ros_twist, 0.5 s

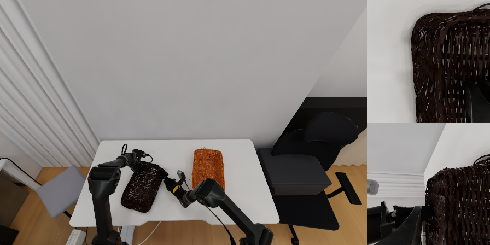R 372 125 98, 73 64 -24, -8 -27 -96, 100. L 413 264 108, 21 -8 -97, -34 -94 0, 7. Camera -116 17 1105, 68 -2 -73, -2 -100 1

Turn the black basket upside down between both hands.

right_twist: {linear: {x: 0.000, y: -0.002, z: 0.005}, angular: {x: -0.01, y: 0.00, z: 0.00}}
right_gripper: {position: 0.100}
left_twist: {linear: {x: 0.000, y: 0.000, z: 0.005}, angular: {x: 0.00, y: 0.00, z: 0.00}}
left_gripper: {position: 0.006}
